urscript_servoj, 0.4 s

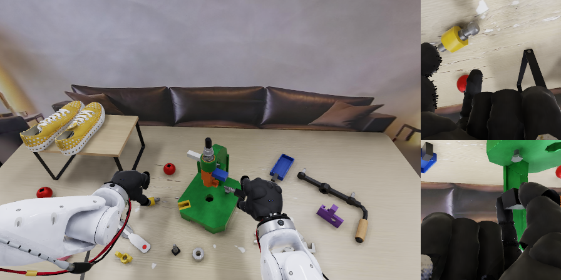R joints -110 -82 75 -109 -86 9 -5, 440 -96 137, 48 55 -69, -86 44 -25, 15, tips -37 -136 193, -18 -152 191, -42 -128 96, -29 -131 86, -8 -124 83. L joints 28 -36 18 -98 3 42 19, 486 203 61, 12 -40 -91, 95 30 0, 42, tips -24 126 203, -15 174 189, -28 134 93, -16 135 89, 2 128 78. Camera 83 -17 686, 72 1 -69, 1 -100 -1
servoj([-1.9139, -1.4368, 1.3034, -1.9094, -1.5054, 0.1524, -0.0788]) # right
rq_move(214) # right
set_thumb([-0.037, -0.136, 0.193]) # right
set_index([-0.018, -0.152, 0.191]) # right
set_middle([-0.042, -0.128, 0.096]) # right
set_ring([-0.029, -0.131, 0.086]) # right
set_little([-0.008, -0.124, 0.083]) # right
servoj([0.4843, -0.6356, 0.3202, -1.7064, 0.0480, 0.7254, 0.3367]) # left
rq_move(145) # left
set_thumb([-0.024, 0.126, 0.203]) # left
set_index([-0.015, 0.174, 0.189]) # left
set_middle([-0.028, 0.134, 0.093]) # left
set_ring([-0.016, 0.135, 0.089]) # left
set_little([0.002, 0.128, 0.078]) # left

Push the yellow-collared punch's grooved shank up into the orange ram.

rq_move(255) # right
servoj([0.5242, -0.6830, 0.3125, -1.6430, 0.0254, 0.7155, 0.3779]) # left
rq_move(136) # left
